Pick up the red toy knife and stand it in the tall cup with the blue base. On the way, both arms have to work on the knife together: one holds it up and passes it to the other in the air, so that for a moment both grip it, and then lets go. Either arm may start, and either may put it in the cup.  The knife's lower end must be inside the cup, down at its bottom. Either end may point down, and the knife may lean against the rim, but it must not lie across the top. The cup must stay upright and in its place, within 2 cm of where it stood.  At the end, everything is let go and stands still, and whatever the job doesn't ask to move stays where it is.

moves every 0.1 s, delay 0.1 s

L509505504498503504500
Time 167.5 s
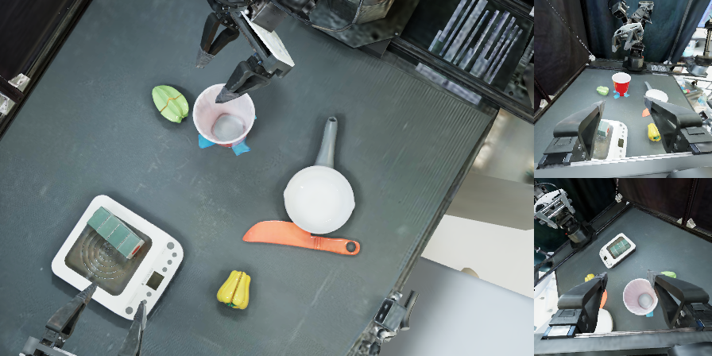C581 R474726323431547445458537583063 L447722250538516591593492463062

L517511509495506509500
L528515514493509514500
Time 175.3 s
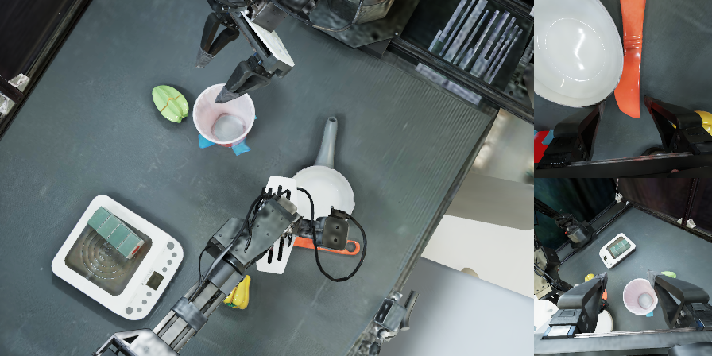C581 R474726323431547445458537583063 L497788278502600501486501401062

L500501500500500500460
L500501500500500500460
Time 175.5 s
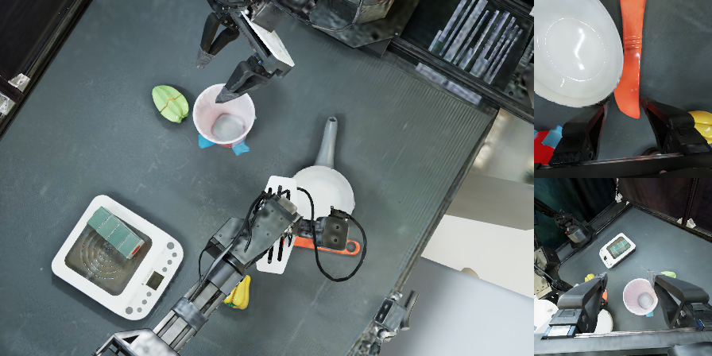C581 R474726323431547445458537583063 L497788278502600501486501401044

L500501500500500500463
L500501500500500500463
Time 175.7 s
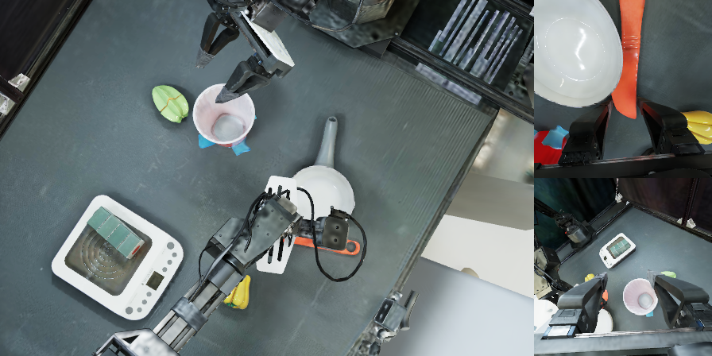C581 R474726323431547445458537583063 L497788278502600501486501401038

L500501500500499500463
hold
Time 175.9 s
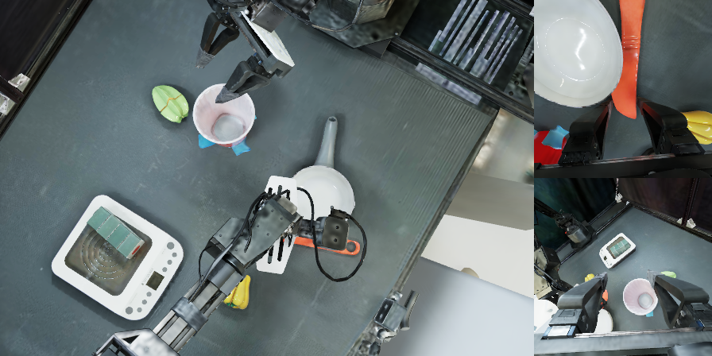C581 R474726323431547445458537583063 L497788278502600501486501401038

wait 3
R500500500500500500492 L498500494
R500500500500500500492 L497498488
R500500500500500500495 L496491484
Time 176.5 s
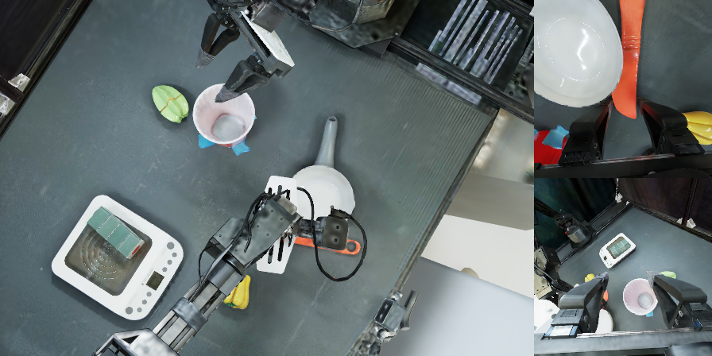C581 R474726323431547445458537583058 L497788277502600501487502401038

L495483483
L495471488
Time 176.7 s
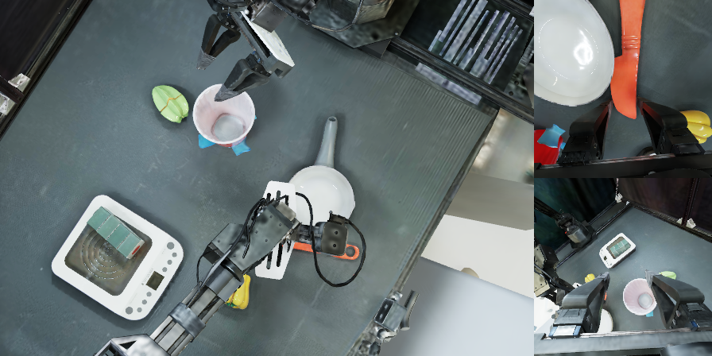C581 R474726323431547445458537583056 L497786275502600501487502401038

L496462492
L496468495
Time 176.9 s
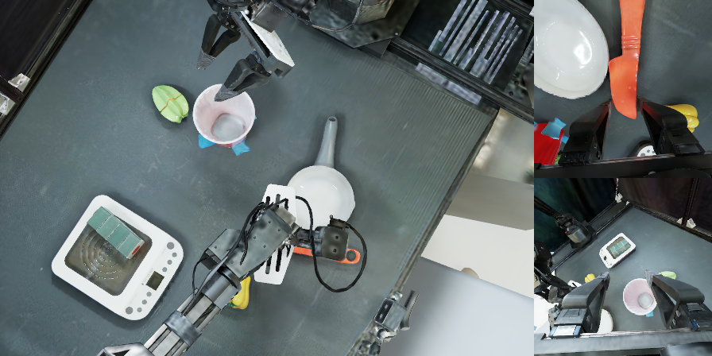C581 R474726323431547445458537583056 L496781273502600501487502401038

R503495498501498500500 L496466497504495496490
R506490496502496500500 L496461499507489493490
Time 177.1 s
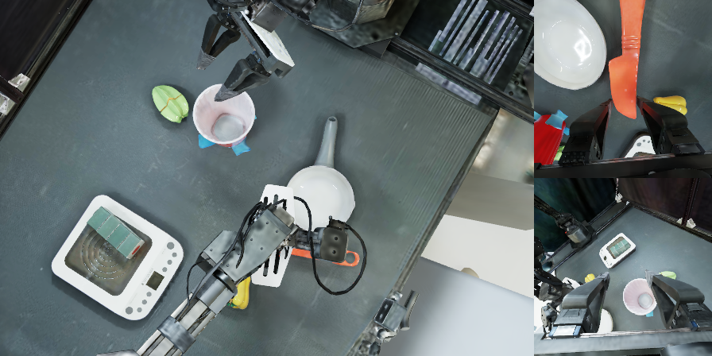C581 R475726323431547445458536583056 L496776273502600501487502401038

R506489495501496500500 L495468499507490493490
R508480492500494501500 L493474498507489493490
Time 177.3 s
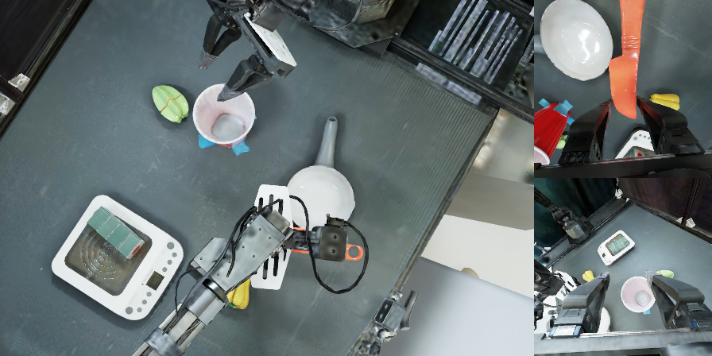C581 R475726323433549445456533583056 L496769273507600507494507400038

R511476488501492501500 L490476498508486491490
R513473486502490501500 L488474499509484489490
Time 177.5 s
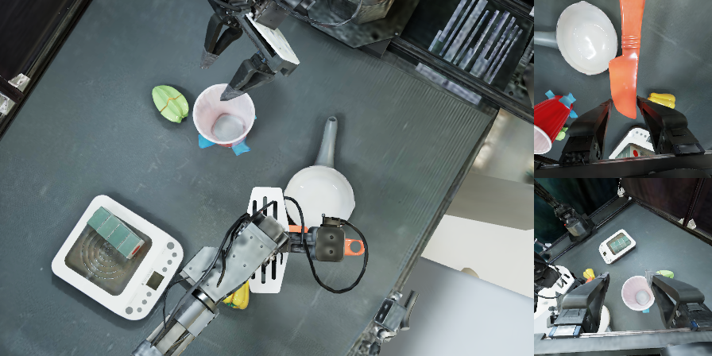C581 R476725323434550444454532583056 L495766272509599510498510401038

R514473484502489500500 L486474501509484488490
R513473484502490500500 L484479501508483488490
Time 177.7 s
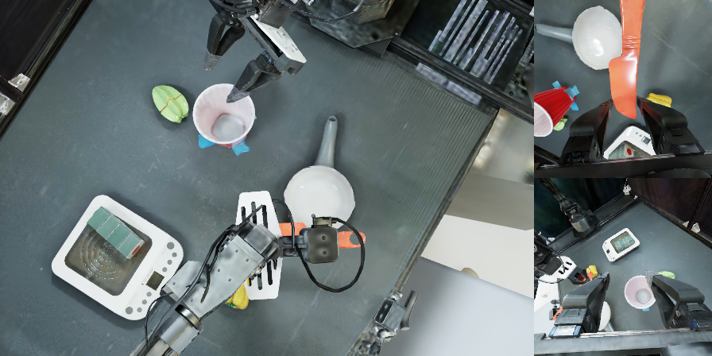C581 R478722321437551442449529581056 L494761272515597517509516402038

R512474484501490500500 L484481500508483488490
R512475483502489501500 L484484500508483487490
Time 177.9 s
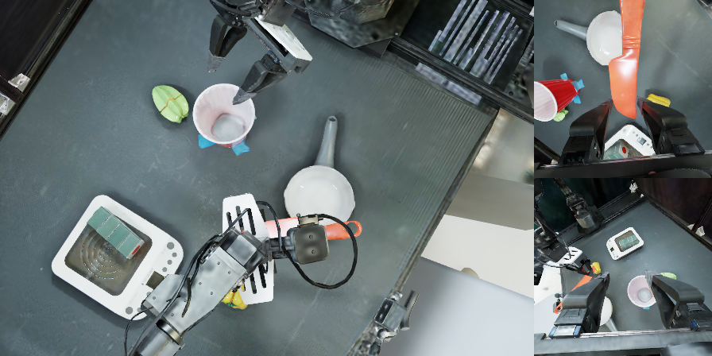C581 R481717318441553439443526578056 L492755272522594526523521405038

R511477483502489501500 L484486500508484487490
R510477482502490501500 L483488501507484486490
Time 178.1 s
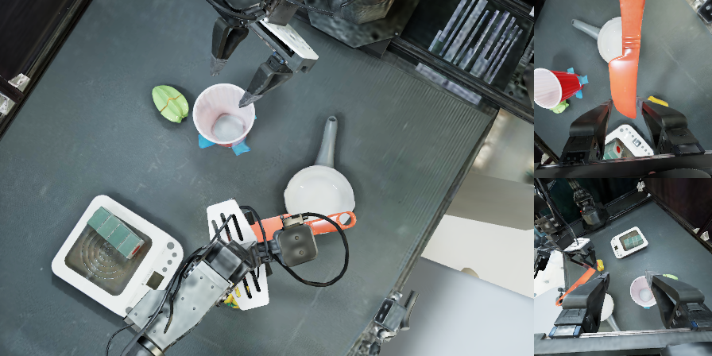C581 R482715317444554437439525576056 L491752272526592531531522408038

R510478481503490501500 L482489501507485486490
R509479479504490502500 L482491501507485486490
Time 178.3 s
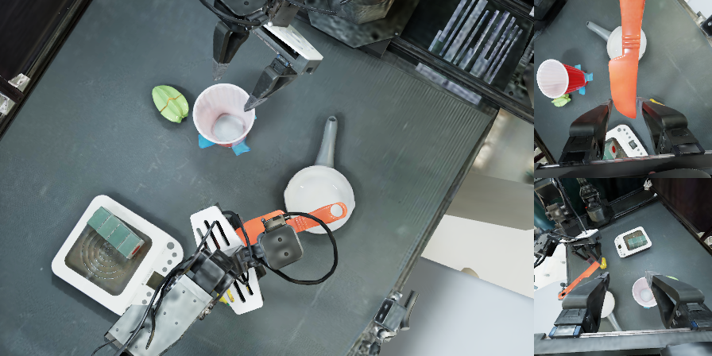C581 R484712314448556435434522572056 L488748272532586540545524414038

R509479479504490503500 L482493500506485486490
R507481478504491503500 L482494500506485485490
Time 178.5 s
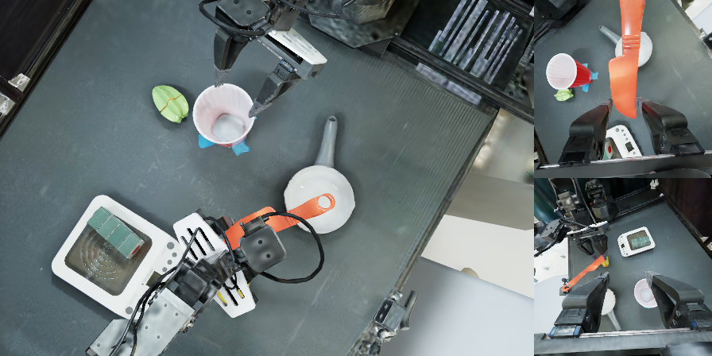C581 R485709311451558435430518569056 L485745272536581547555523419038

R505481477504491504500 L481496500506485485490
R504483476504491504500 L481497501506486485490
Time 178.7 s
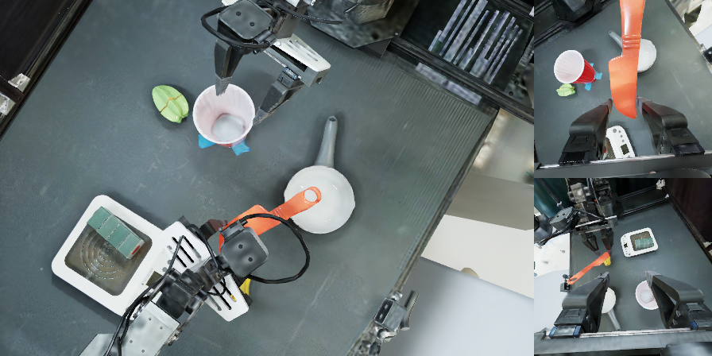C581 R486708308453559434427516566056 L484744271538577552562521424038

R503485475505491504500 L481498500505486485490
R502486474504491504500 L481500500505487485490
